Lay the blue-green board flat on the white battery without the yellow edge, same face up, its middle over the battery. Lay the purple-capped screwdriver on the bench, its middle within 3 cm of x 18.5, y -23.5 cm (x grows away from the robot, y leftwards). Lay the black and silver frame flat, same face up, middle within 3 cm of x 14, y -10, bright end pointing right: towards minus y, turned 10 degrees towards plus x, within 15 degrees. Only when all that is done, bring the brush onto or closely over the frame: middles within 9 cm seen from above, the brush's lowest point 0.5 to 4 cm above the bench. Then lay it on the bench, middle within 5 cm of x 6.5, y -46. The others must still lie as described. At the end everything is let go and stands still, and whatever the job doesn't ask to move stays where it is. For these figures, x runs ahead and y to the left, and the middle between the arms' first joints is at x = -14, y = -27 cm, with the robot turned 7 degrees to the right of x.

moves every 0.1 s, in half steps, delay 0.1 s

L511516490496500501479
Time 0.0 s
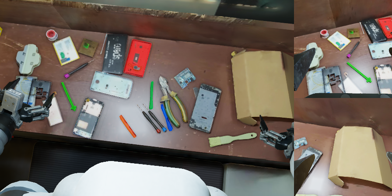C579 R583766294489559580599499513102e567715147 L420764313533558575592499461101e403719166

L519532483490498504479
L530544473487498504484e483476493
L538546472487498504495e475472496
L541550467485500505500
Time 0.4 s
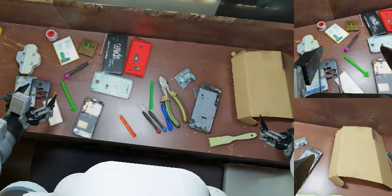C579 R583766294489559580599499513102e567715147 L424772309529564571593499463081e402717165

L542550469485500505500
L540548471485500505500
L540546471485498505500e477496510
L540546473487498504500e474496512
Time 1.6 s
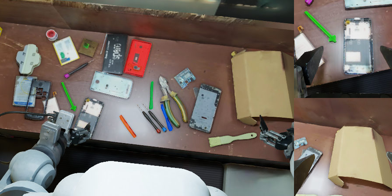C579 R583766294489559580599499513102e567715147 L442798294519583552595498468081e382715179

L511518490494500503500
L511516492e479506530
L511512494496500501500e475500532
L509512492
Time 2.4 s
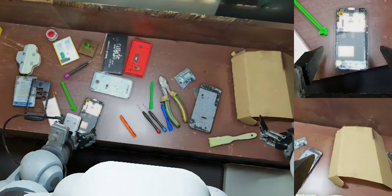C579 R583766294489559580599499513102e567715147 L445803291517586548595499468081e374715189

L504504499
Le492496511
Le492496511
hold
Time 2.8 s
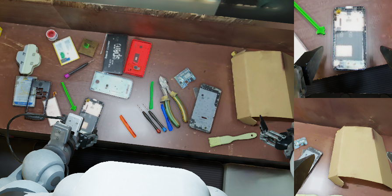C579 R583766294489559580599499513102e567715147 L445803291517587547595499468081e372715192

hold
hold
L502516510
L503532516
L502526514e479506544
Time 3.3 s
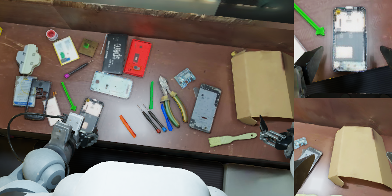C579 R583766294489559580599499513102e567715147 L446805292517587547595499468081e372716194

L502522512e470498553
L502522512500504500500
L504524510
L499518508
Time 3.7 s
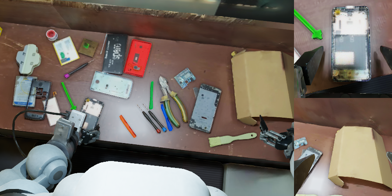C579 R583766294489559580599499513102e567715147 L446810295518587547594498467081e368717202

L501512506e477492544
L501510506e472488553
L501510506
L503512504
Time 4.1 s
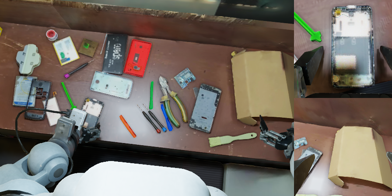C579 R583766294489559580599499513102e567715147 L447813296518586547594498467081e366717209

L501512504e491498530
L501510504e486494537
L499506504
hold
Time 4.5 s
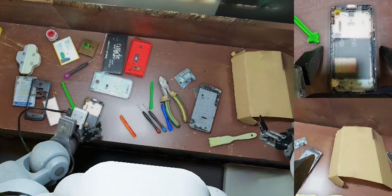C579 R583766294489559580599499513102e567715147 L447814297518586547594498467081e365717212

hold
hold
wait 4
L500500500500500500460
L500500500500500500460
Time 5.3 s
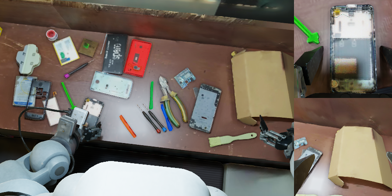C579 R583766294489559580599499513102e567715147 L447814297518586547594498467077e364717213

L500500498500502500460
L501498496500502500460
L499498496500500500460
L499498496498500500460
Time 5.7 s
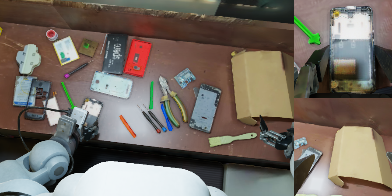C579 R583766294489559580599499513102e567715147 L447814297518586547594499467063e364716213

hold
hold
L502486500500508500490
L502474500500514500490
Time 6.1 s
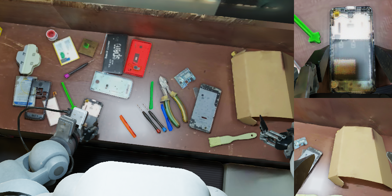C579 R583766294489559580599499513102e567715147 L447814296518587546594498466063e363715214

L504474499502526500490
L506482497500534500490e460432567
L500488498500536502490e464428575
L502488502502538502490
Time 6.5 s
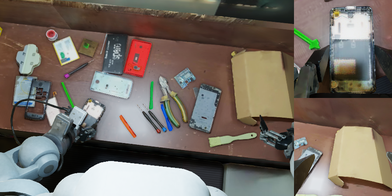C579 R583766294489559580599499513102e567715147 L448809296528587541584498446063e357704224

L502492500500538500490
L500494500500538500490
L496496503502538502490
L498500500500536502490
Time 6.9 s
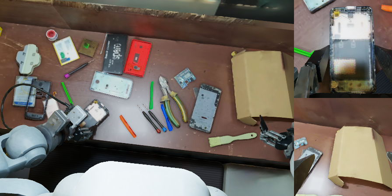C579 R583766294489559580599499513102e567715147 L449808295539586532565498424063e353694234

L498504502500536502490
L499508504502536502490
L496510503502536500490
L498512502500536500490
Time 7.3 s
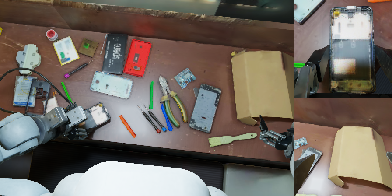C579 R583766294489559580599499513102e567715147 L449809294546586520543498410063e353693237

L497514505500536502490
L501512506500534500490
L501512506500520500490
L499512508502506500490
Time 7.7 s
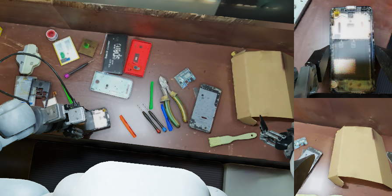C579 R583766294489559580599499513102e567715147 L449811295549587509521499402063e354696238

L502512500
L502512498500502500490
L502510500
L502504502
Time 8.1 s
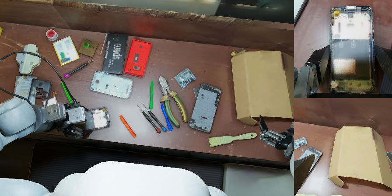C579 R583766294489559580599499513102e567715147 L449813294549587509520499402063e354698238

hold
hold
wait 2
L502500500500502498514
L502500500500500500512
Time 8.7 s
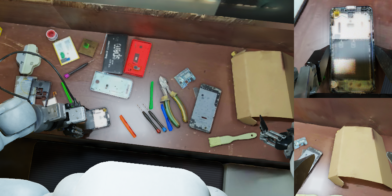C579 R583766294489559580599499513102e567715147 L449814295549587509520499402063e355699238

L500502500500500500510
L502500500
hold
hold
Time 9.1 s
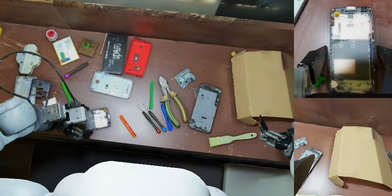C579 R583766294489559580599499513102e567715147 L449814295550586509520499402073e354698238

hold
L500476500
L500452500
L491446520500496502500
L486452537498490502500
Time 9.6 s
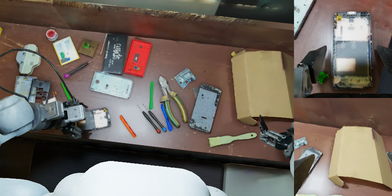C579 R583766294489559580599499513102e567715147 L449808295549586509521498402073e354695239

L479470556501486504500
L475484569501484504500
L473494571499482504500
L470496576501482504500
